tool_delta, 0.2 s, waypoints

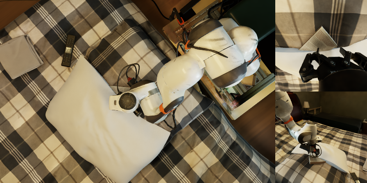R -31 1448 45, 1 100 1, 69 0 -73, 87. Camera 1593, 1 100 8, 100 -1 0

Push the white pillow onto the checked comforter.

R456508521500500501500
